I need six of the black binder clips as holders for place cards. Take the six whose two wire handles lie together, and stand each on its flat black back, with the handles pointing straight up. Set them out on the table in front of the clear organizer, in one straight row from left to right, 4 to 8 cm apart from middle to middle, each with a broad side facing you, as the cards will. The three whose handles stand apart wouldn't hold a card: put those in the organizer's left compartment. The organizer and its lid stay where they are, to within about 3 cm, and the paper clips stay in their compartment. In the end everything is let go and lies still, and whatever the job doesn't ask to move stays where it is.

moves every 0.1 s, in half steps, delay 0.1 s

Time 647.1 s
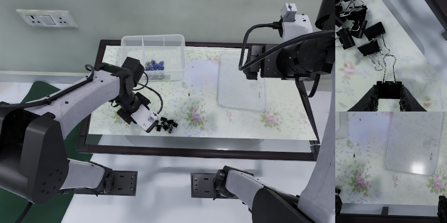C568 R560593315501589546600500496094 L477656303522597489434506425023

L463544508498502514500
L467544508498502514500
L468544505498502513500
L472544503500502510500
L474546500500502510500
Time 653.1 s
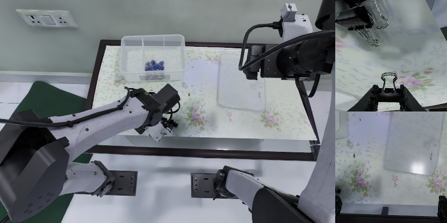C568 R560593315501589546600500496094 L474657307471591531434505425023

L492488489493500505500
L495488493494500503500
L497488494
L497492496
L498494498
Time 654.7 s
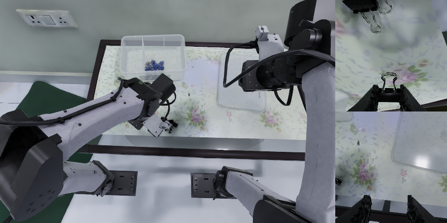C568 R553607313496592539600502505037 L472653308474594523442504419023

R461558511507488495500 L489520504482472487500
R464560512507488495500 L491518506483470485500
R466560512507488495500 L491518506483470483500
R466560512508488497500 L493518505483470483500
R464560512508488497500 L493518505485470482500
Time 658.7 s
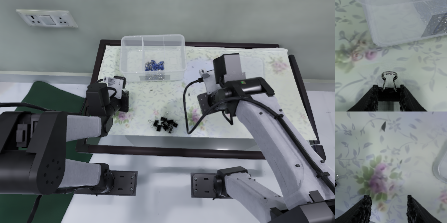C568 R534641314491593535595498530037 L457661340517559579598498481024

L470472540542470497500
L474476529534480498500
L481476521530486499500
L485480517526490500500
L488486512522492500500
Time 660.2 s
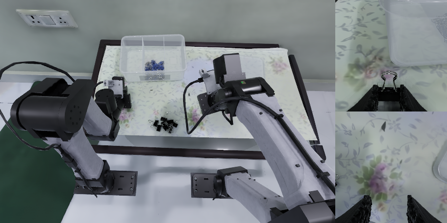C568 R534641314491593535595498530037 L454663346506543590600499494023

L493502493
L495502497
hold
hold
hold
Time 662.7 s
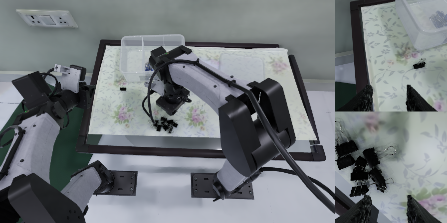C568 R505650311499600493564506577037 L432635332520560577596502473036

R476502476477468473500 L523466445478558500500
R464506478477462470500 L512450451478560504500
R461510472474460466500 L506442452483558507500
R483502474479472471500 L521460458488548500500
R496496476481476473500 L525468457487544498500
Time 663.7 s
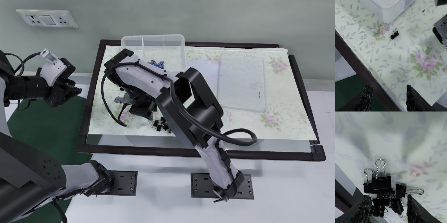C568 R486656308526595483533508594037 L429623322543579545570502429036

R526486485489496484500 L506472475492522501500
R524488488489496486500 L506472475492522501500
R522490488490496488500 L506472475492522499500
R520490488492496487500 L506476477494518499500
R518492489492498489500 L510480478495512497500
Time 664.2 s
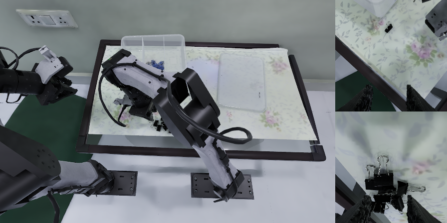C568 R487655308529594482532509594037 L427620320543583536561503421036

R516492489492498491500 L513482482497508494500
R511494492495500495500 L512484486497506492500
R507496495 L510482488499504492500
L510482490499504492500
L510484490501502492500
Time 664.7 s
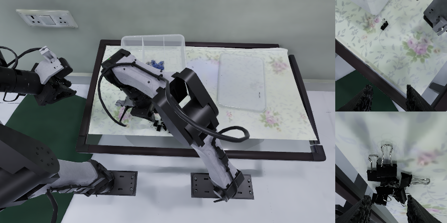C568 R489654306533592479531511594037 L428620318544584533559502419036

L509486492501502494500
L509490494501502494500
L510490498
L507492503
L505496503
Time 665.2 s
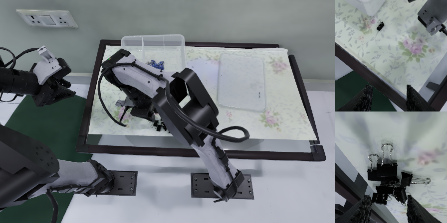C568 R489654306533592479531511594037 L428619317545583532557500418036

L503498504
hold
hold
hold
R488516500500502500486
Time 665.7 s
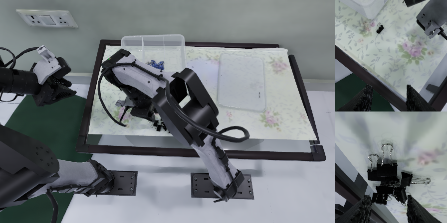C568 R489654306533592479531511594037 L429618317547582532557500418036

R479530497498504500486
R475538498498506502493
R469540499498508502500
R468530501501506506500
R470520503503506508500
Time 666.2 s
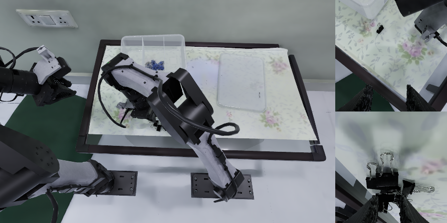C568 R489658306536590476532512594023 L429618317547582532557500418036

R474512502501504508500
R476510502501504508500
R478510502501504508500
R480510499501504508500
R480510499501504508500
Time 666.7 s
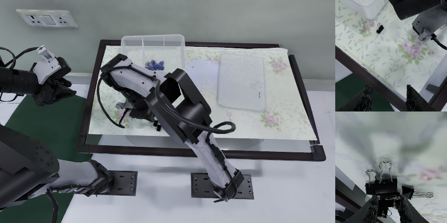C568 R488659306535591477533511594023 L429618317547582532557500418036

R484514499501502506500
R490518500
R496520499
R500520498
R501522496
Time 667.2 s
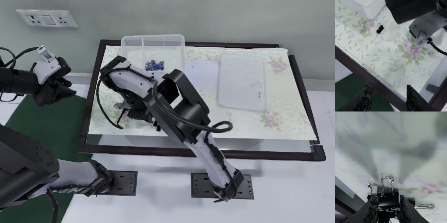C568 R485662306532592478534511594023 L429618317547582532557500418036

R505522491
R509520490
R510514490495502497500
R510510490495502497500
R512508490495500497500
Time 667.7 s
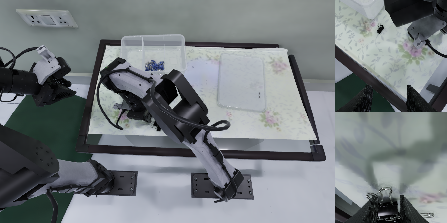C568 R484664307531593478534511594023 L429618317547582533557500418036

R513508492495500497500
R513508492495500495500
R511506492
R507504495
R508500497
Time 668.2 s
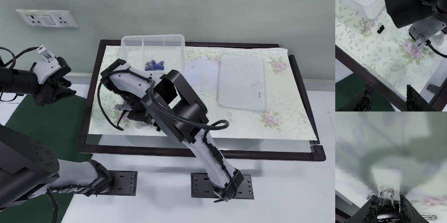C568 R485665306532592477534512593023 L429618317546582533557500418036

R504500499
R504498499
R504498497
R504498497
R504498497
R504498497
R504498497
R504498497
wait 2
R502498498500500500485
R502498498500500500485
R502498500500500500493
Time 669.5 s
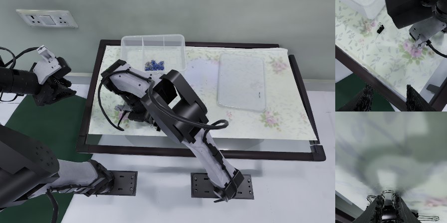C568 R485665306533592476534512593015 L429618317547582533557500418036

hold
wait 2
R498482502
R499468504
R502438510505500505500
R499412516510500510500
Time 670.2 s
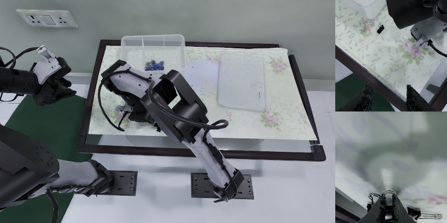C568 R486664305534591475534513593009 L429618317547582533557500418036

R495418517512500512500
R491428520512500512500
R493448517510498510500
R492464515508498509500
R494468515507498507500
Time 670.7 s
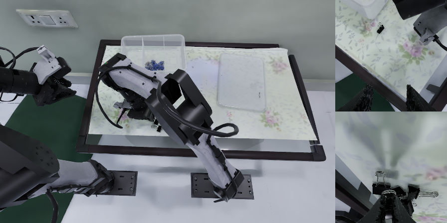C568 R486658305533591476534512593009 L429618317547582533557500418036

R492468515508498509500
R494470515507500507500
R496476511507500507500
R497488507
hold
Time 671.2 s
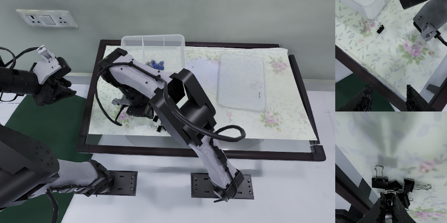C568 R485654306530593478534511593009 L429618317547582533557500418036

R500506502
R500506502
R500506502
R500506502
R500506502
R500506500
R500506500
R500506500
R500506500
R506506509506510509500 L498500500497486505500
R513506518512520520500 L498500500493472507500
R519502527518528531500 L496498501490462514500
R510492535525534540500 L494492503491458516500
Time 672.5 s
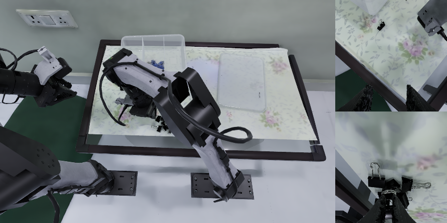C568 R489655307527594478537511592009 L429619317543584533564497423036

R495488541532536545500 L493492507491456516500
R489494540532536545500 L489496506489452516500
R487500541534538545500 L487498506489450516500
R487500545534538545500 L485496507489450516500
R486496547536538543500 L483494509488450514500
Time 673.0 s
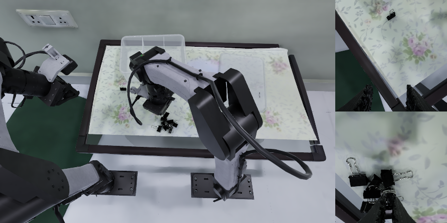C568 R495654311508599488552506585009 L430619316530589534580496439036

R483492554540538544500 L483494509488450514500
R483490554542538542500 L483494509492462512500
R485490555544538541500 L485490509500476510500
R484486560545540539500 L485488509504486510500
R486484563545540539500 L488486510508492509500
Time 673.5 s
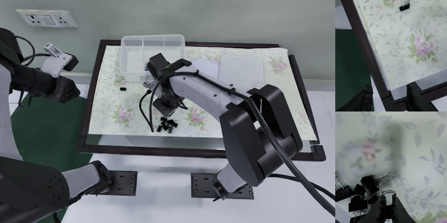C568 R500655314491599507569501572009 L429621316518594530592495461036

R487480567549540536500 L490486510508496509500
R491476568550540534500 L491484510508500509500
R494474570554540531500 L493486509507500507500
R499470575556542529500 L495490509505500505500
R503466579557544527500 L495492507
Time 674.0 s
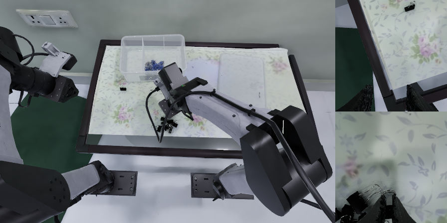C568 R502657317481594529583500556009 L428620317514594531593498464036

R506462580559546526500 L497494505
R506458580561546524500 L499494504
R507456578563546524500 L498494502
R507450578565546521500 L498494502
R507446576566544521500
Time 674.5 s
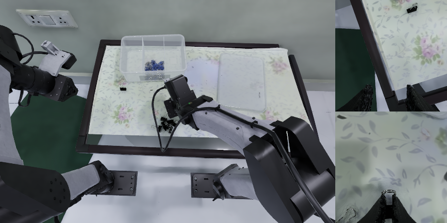C568 R507659324485584553594495534009 L427619317513594532593499464036

R507442574568544519500
R508444572568544519500
R511448567565546515500
R517454562563546514500
R518452560563546514500
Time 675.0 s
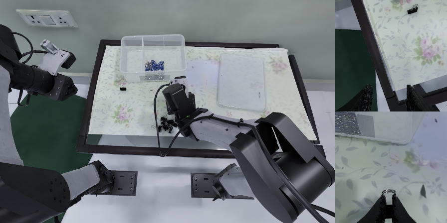C568 R511658331498565576599490511009 L427619318513594533593500464036

R522450555563548514500
R523448551565548511500
R524448547565546511500
R518464535553536513500
R510474525543524515500
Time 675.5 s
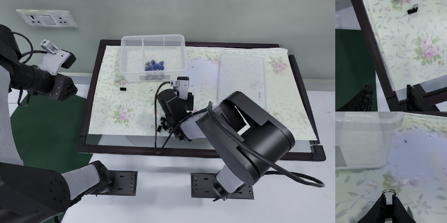C568 R516658339521543588598486483009 L427619318513594533593500464036

R501478518535516516500
R496482513529510515500
R495486509523508514500
R495490507521506515500
R495492505520506513500
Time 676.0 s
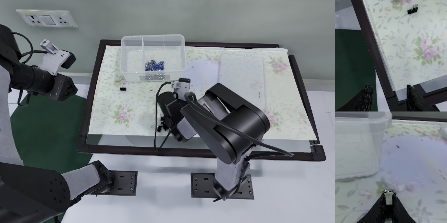C568 R517660342526535590596489476009 L427619318513594533593500464036

R494496503518506513500
R494496503518506513500
R496494501514504512500
R496494501512504510500
R496494499512502508500
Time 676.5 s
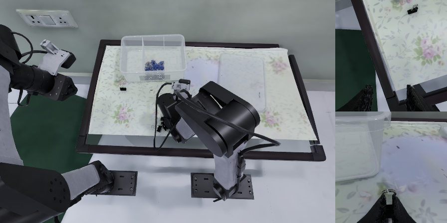C568 R517661342527532591596491475009 L427619318513594533593500464036

R496494499512502508500
R496494499512502508500
R496494499510502509500
R498494498509502507500
R498494498507502507500
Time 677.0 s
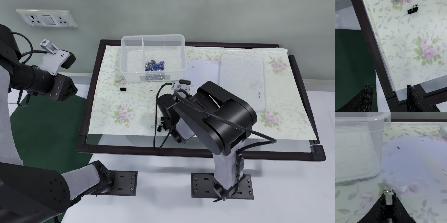C568 R517661342527531591596493474009 L427619318513594533593500464036

R498494500505502505500
R498494502
R500494502
R500494502
R500494502
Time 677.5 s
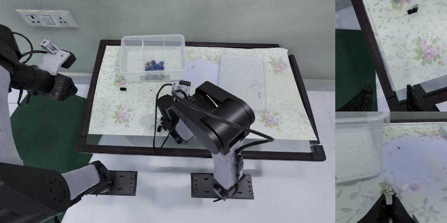C568 R516661342527530592596496474009 L427619318513594533593500464036

R500494502
R500496502
R500496502502500500526
R500496502502500500526
R500496502502500500514
hold
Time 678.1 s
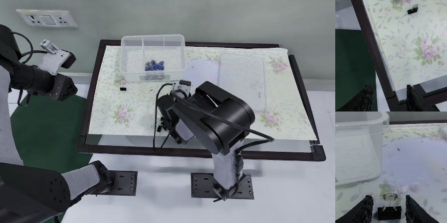C568 R516660342527529592596497473034 L427619318513594533593500464036

hold
hold
L527512493494516503500
L553524487489532506500
R505472495492494499500 L572536480485542509500
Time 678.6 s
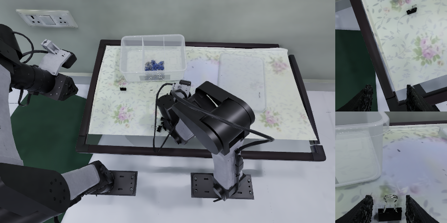C568 R516660342527528592596497473034 L429619318513594532592500461036

R511444492486488500500 L574546469482546511500
R507442493484486501500 L549540465484532511500
R509458490474476502500 L549538465484534513500
R513500482459466495500 L554542462482538515500
R518516473448458493500 L568548460479546518500
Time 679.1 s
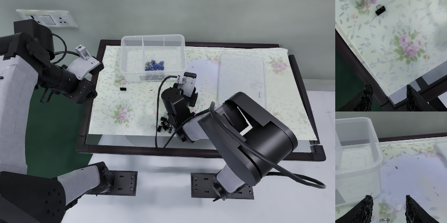C568 R519648342522531593597500477034 L443624316516596523579501438036

R515514467444454495500 L570552458479546520500
R508516462442450496500 L564552459481546521500
R503518461440448496500 L562554459482544523500
R498508464442448496500 L559554464484544525500
R496496464447446497500 L557556468484544525500
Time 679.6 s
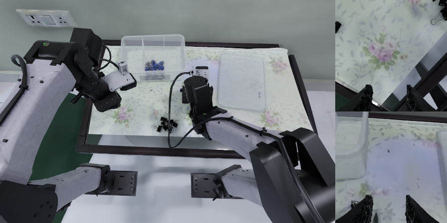C568 R527647339510552585599493493034 L459630311514598511556501417036

R501486457449446497500 L556560472484542527500
R506482450449448497500 L557562476488542526500
R513476445449448497500 L557560478493542528500
R516470440449448497500 L557558480495542527500
R527462431450450494500 L556556482496540527500
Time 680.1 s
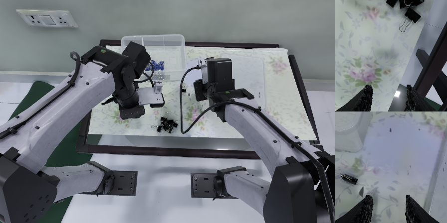C568 R534644336497573568598488518034 L475637304504600501525500403036

R530458424452450494500 L552554485498538527500
R516472428459458499500 L534542494502526522500
R518472426462462500500 L530534499503522520500
R524470425462462500500 L533530503505524517500
R536460427464464500500 L540532499507528519500
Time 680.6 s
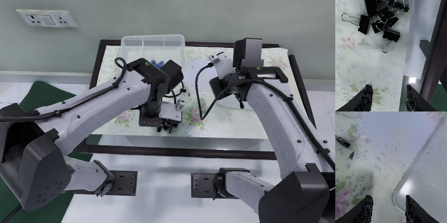C568 R546635329493588547590486541034 L487645299491600498497498400036

R538454427464466500500 L544534497507530519500
R536456423464464500500 L542534499507530519500
R529458422464466500500 L539532501507528517500
R513470433470472505500 L525526504507522515500
R506474438472474505500 L517522503507520515500
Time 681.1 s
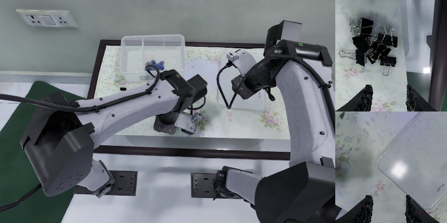C568 R559626322495594533582485555034 L497650296484599503479499402036

R506476442474478504500 L515520504506518513500
R509474448476482504500 L515522504506518513500
R508474452480486503500 L513522504504518513500
R504478455480488503500 L509520505504516513500
R501482457483490505500 L507518505504514511500
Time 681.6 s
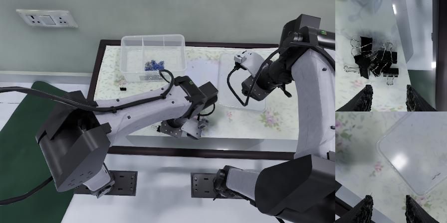C568 R564623317496597524576487564034 L502652296482598506470500405036

R500482462483492505500 L503518504504512511500
R498482462485494507500 L501518504504512511500
R498482464485494507500 L503518504504512511500
R498482464487494506500 L503518504504512511500
R494484466487496506500 L501516504504510511500
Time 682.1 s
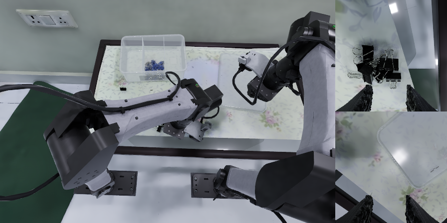C568 R567621314497598520573488568034 L504653295480598508465500406036

R489488469489496508500 L497516505504506510500
R485490472490498510500 L493514505504506510500
R485490474490500510500 L493514505504504510500
R485490474490500510500 L490514504504504510500
R486490476490500510500 L492514503504504510500
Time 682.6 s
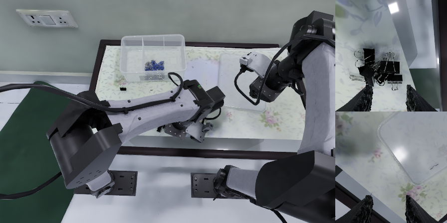C568 R568620313498598519571488569034 L505653295480598509463501407036

R484492476491500510500 L492512503501504508500
R484498480493500509500 L492510501501504506500
R485500484495500507500 L494504501
R488498492497500507500 L496502499
R489498498 L495502497
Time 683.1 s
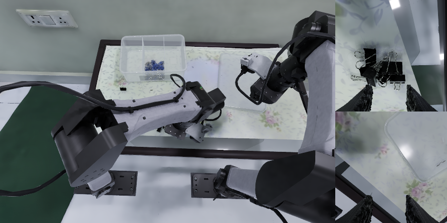C568 R567619311496599515572493569034 L504655296477597511461501408036

R494498501 L495502497
R496498503 L495504497
R499498504 L495504497
L495502497
hold
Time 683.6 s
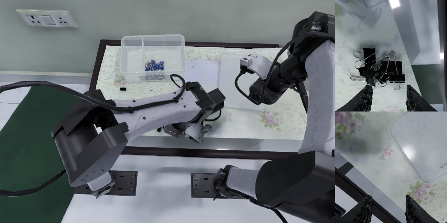C568 R566619310494599514572494569034 L504655296477597511461501408036

hold
hold
L498514498500496500500
L498524498
L498528498500494500500
L502522502500494500500
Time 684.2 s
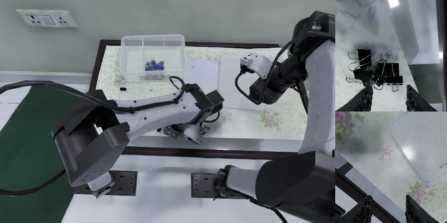C568 R566619310494599515572494569034 L503657295476596510461500408036

L505514503500494498500
L505506503502494498500
L504504501502494498500
L502502502500494500500
L500502500500494500500
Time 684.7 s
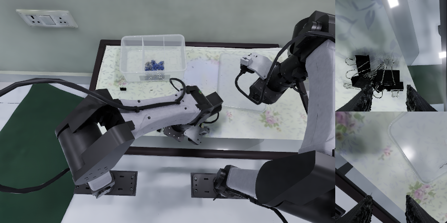C568 R566619310494599514572494569034 L503659296476596510461500408036

L502502500
L502506502
L502512502
L502516502
L502518502
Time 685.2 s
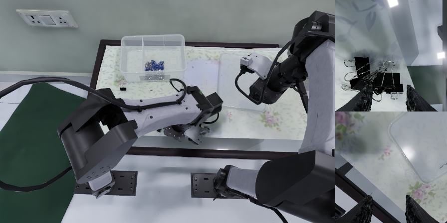C568 R566619310494599514572494569034 L503660296475596510463500407036

L500520502
L500516502
L500510500
L500504500
hold
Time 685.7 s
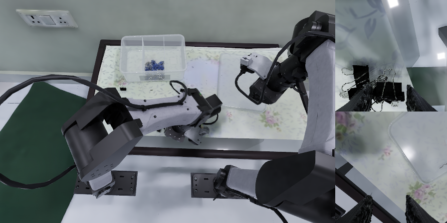C568 R566619310494599514572494569034 L504663296475596510463500407036

hold
hold
L498502500500500500481
L500502500500500500481
L500500500500500500491
L500500500500500500494
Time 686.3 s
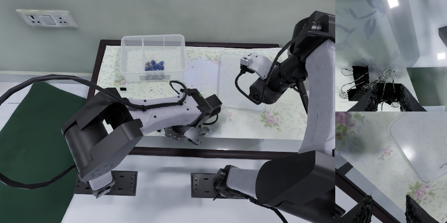C568 R566619310494599514572494569034 L504663296475596510463500407024

L500500500500500500494
L500500500500500500494
L503486493500500500504
L506470487
L506442489
L504414489
L503420493
L496438490
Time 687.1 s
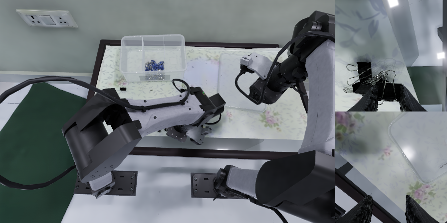C568 R566619310494599514572494569034 L505659296475596510463501407024

L490456488
L492464489
L496466490
L499466492
L501470496
